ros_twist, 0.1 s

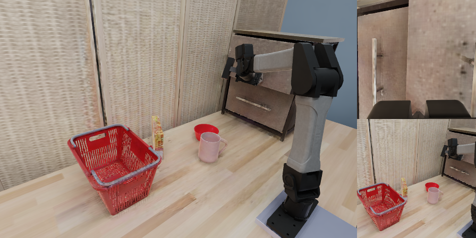R 361 -339 283, 27 -90 -35, 3 -35 93, 0. Camera -70 536 513, 67 -60 -45, -65 -76 6

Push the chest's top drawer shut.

twist: {linear: {x: 0.002, y: -0.129, z: -0.001}, angular: {x: 0.03, y: -0.01, z: -0.02}}
gripper: {position: 0.000}
